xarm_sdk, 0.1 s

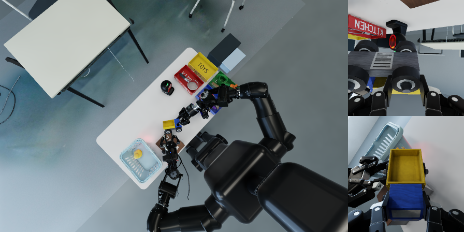R 394 23 216, 9 85 -52, 61 -46 -65, 47. L 390 119 207, 77 -54 -34, 55 83 -6, 41. Camera 385 66 1047, 7 -7 -100, -71 -71 0
right.set_servo_cartesian([394.5, 23.1, 215.7, -128.8, -33.8, 18.1])
right.set_gripper_position(458)
left.set_servo_cartesian([389.6, 119.4, 206.9, -170.5, 69.7, 155.2])
left.set_gripper_position(403)

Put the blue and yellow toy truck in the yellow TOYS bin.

right.set_servo_cartesian([394.4, 23.4, 215.8, -128.9, -33.9, 18.1])
right.set_gripper_position(14)
left.set_servo_cartesian([389.5, 116.2, 202.9, -163.6, 69.1, 163.7])
left.set_gripper_position(0)
